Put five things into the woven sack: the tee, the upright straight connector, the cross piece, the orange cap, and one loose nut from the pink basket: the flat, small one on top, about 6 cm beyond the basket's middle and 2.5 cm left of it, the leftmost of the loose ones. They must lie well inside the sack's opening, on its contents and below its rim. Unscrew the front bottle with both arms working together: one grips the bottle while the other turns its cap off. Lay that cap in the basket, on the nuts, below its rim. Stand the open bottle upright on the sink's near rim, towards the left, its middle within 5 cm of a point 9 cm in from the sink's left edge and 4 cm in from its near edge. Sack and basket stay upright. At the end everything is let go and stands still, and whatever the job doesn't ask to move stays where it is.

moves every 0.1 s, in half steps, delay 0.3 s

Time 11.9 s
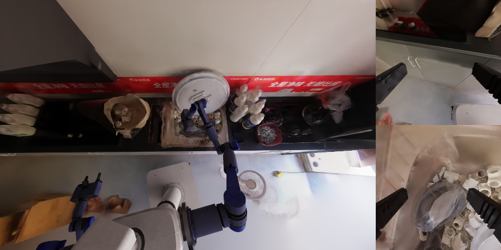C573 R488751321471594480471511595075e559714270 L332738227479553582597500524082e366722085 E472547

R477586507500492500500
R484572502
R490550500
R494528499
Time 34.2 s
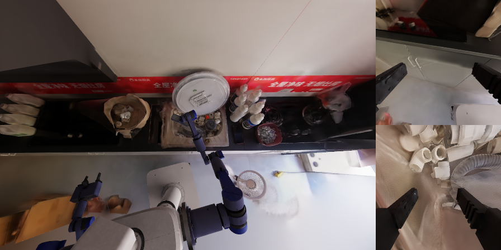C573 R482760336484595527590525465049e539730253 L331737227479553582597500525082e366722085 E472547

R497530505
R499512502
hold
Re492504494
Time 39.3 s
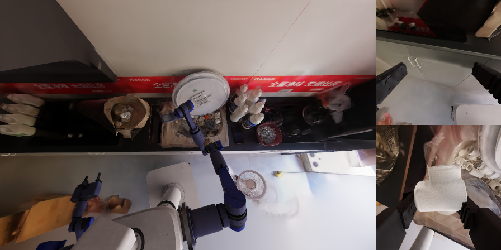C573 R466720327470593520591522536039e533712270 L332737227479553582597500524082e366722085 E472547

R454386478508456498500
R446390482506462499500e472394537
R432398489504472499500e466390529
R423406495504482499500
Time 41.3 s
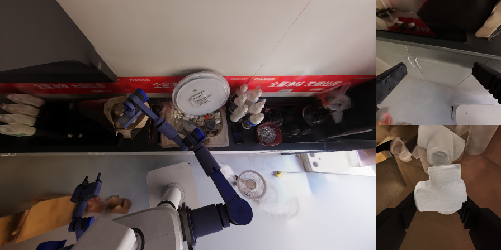C573 R408693315463593509557515581039e500672274 L332737227479553582597500524082e366722085 E472547

hold
hold
hold
hold
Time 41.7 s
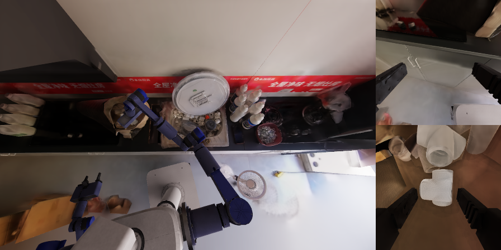C573 R408694315463593508557515581050e500672274 L332737227479553582597500524082e366722085 E472547

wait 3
R502492500
R502482500
R514460497
R524440496
R546432504506498501500
R566430509512496499500
R585452519514500499500
R596472525516504500500
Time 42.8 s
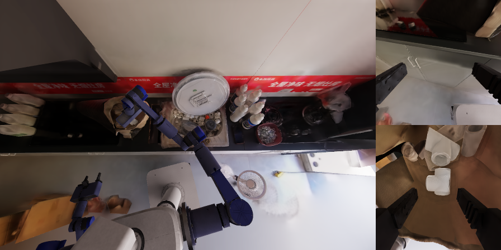C573 R412685314463593509556514582050e501669276 L332737227479553582597500524082e366722085 E472547

R604502523513518503500
R607524518507530504500
R605544511499540506500
R602554505494550510500
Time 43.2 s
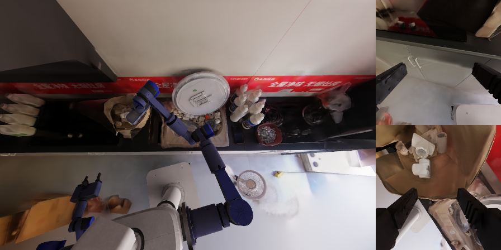C573 R430675318463591520558505581050e512672281 L331737227479553582597500525082e366722085 E472547

R602560507494550510500
R605562511492546510500
R606564515492544510500e591566485
R606566517492542510500e596560482
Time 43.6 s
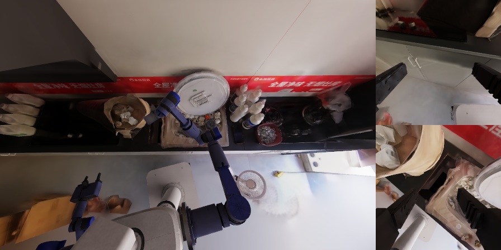C573 R453684320466589531581511558050e528688282 L331737227479553582597500525082e366722085 E472547

R609566520492540510500
R609566520492540510500
R609566518492538510500
R609566518491538512500e589550457
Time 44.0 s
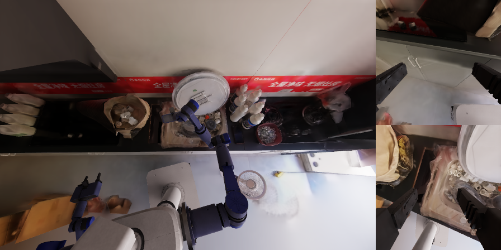C573 R476698324470588536594521527050e545703278 L331737227479553582597500525082e366722084 E472547

R609566518491540512500e588544453
R611566520492540508500
R609566518492540510500
R609566518492540510500
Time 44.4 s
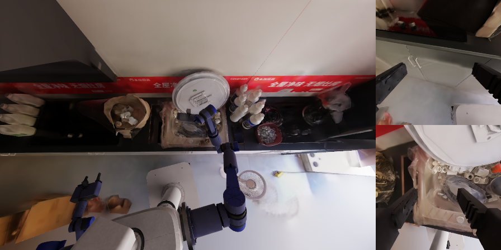C573 R499712328473588539595530496050e562715269 L331737227479553582597500525082e366722084 E472547

R604568517492538510500
R603570517492536510500
R592580524494528508500
R582588526495520505500
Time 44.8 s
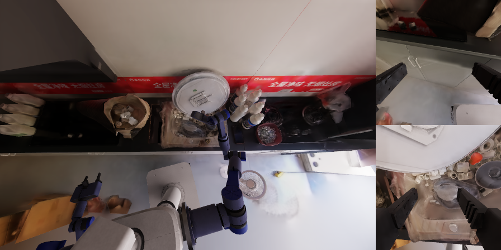C573 R519724332478589540588536469050e575723259 L331737227479553582597500525082e366722085 E472547

R564594528497512503500
R551598533
R533586529
R520572524
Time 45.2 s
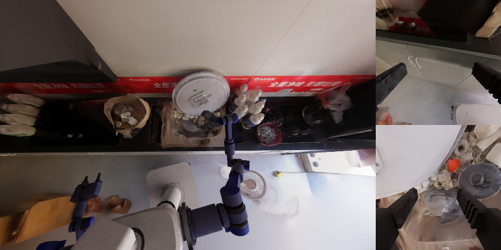C573 R541743338481589541576540449050e583731246 L331737227479553582597500525082e366722085 E472547

R508546517
R500526510
R499512504
hold
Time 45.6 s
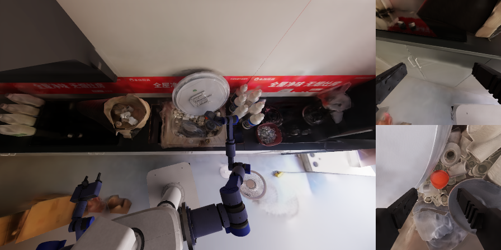C573 R548760345482589541575539447050e584733240 L331737227479553582597500525082e366722085 E472547

Re490504500
Re490504500
hold
hold
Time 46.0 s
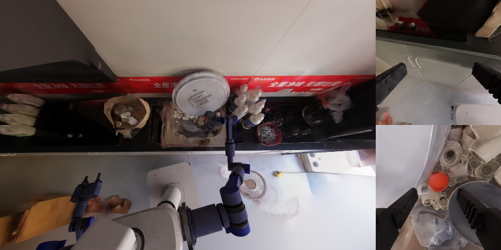C573 R548762346482589541576539448050e584734240 L331737227479553582597500525082e366722085 E472547

hold
R499506502
R499510504
R498520509
R494528512
R493528512
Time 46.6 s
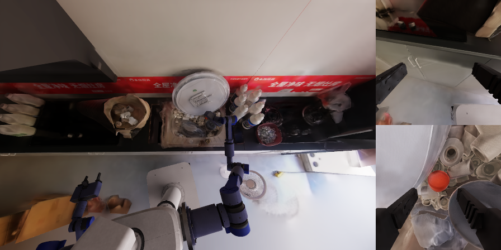C573 R548763346482589541576539448050e582734240 L331737227479553582597500525082e366722085 E472547

R493530512
R494524510
R497516507
R499510504
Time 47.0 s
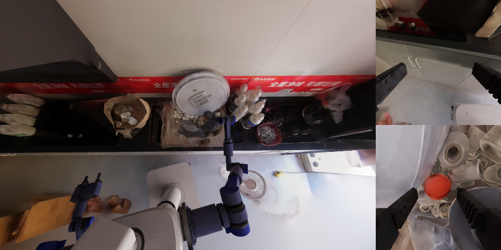C573 R547769348482589541575539447050e581735239 L331737227479553582597500525082e366722085 E472547

R499506502
R498504500498500500495
R498502500498500500495
R500500502500500500491
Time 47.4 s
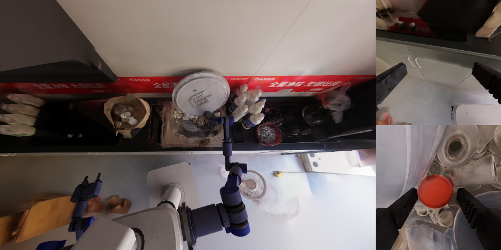C573 R547772349482589541575539447049e579735240 L331737227479553582597500525082e366722085 E472547

R500500500500500500491
R500500500500500500491
R500500500500500500491
R500500500500500500491
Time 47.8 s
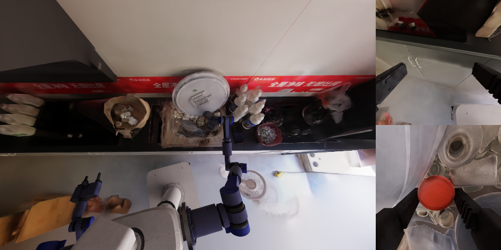C573 R546772350482590541575539447040e579735240 L331737227479553582597500525082e366722085 E472547

R500500500500500500495
R500500500500500500495
R500500500500500500495
R500500500500500500506
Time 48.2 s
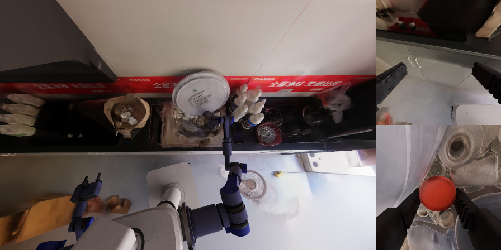C573 R546772350482590541575539447038e579735240 L331737227479553582597500525082e366722085 E472547

hold
hold
R500496498
R501492496
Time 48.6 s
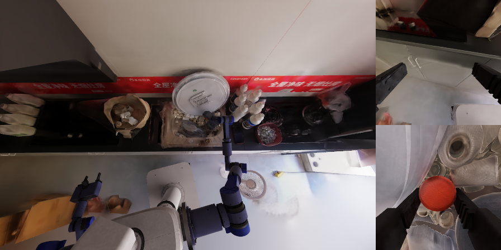C573 R546772350482590541575539447038e579735240 L331737227479553582597500525082e366722085 E472547

R504480491
R505470487
R499450478
R493434469502498500500
R470424468503490497500
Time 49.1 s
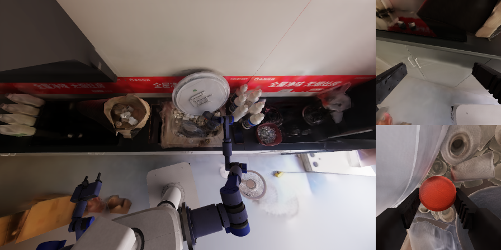C573 R546770348482590540576539447038e579735240 L331737227479553582597500525082e366722085 E472547

R451416466503482495500
R429416469505472495500
R414420473507464494500
R406422477507460494500
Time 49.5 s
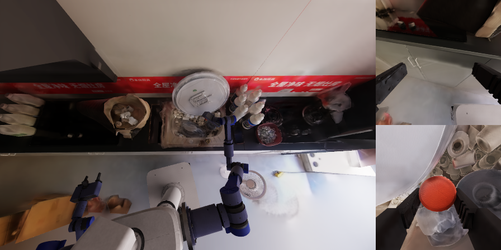C573 R542755341481590540578539451038e581733242 L331737227479553582597500524082e366722085 E472547

R402422478508458492500e461474554
R400422478508458492500e454472556
R398422478509456494500
R400422478509456494500
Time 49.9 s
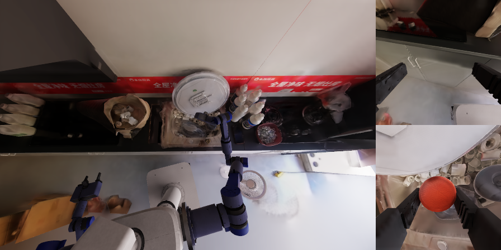C573 R524738335475589538590536477038e578728251 L332737227479553582597500524082e366722085 E472547

R401420480508458492500
R401420480510456489500
R400422478510454489500
R401420480509452486500
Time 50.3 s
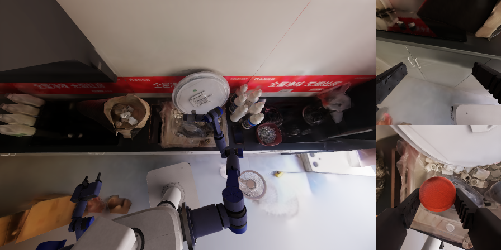C573 R502721330468588534595531511038e568720264 L332737227479553582597500524082e366722085 E472547

R403418480510452483500
R401418480512452483500
R401420480512450483500e435398546
R401420482512456483500e433392538
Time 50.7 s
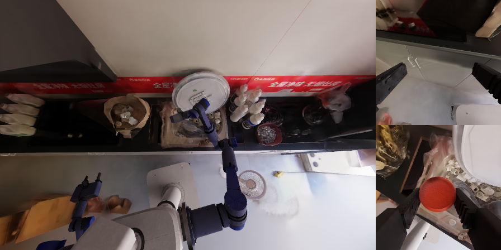C573 R483706326465589529589521542038e556708276 L332737227479553582597500524082e366722085 E472547

R404420485510460483500
R401418490507470488500
R398418495506480492500
R397434506503490497500
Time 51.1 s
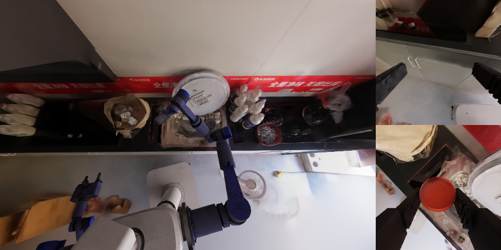C573 R459687321469592524566503575038e538684285 L332737227479553582597500524082e366722085 E472547

R397450518
R402480527
R405506534
R417536534
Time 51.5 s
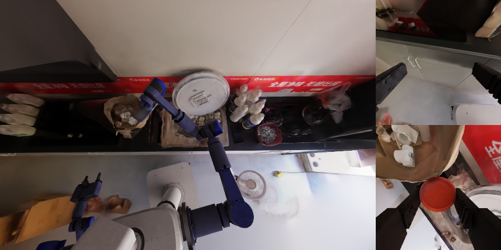C573 R438672322470593523556497583038e520665285 L332737227479553582597500524082e366722085 E472547

R429564531
R448570522
R462572513
R476562510
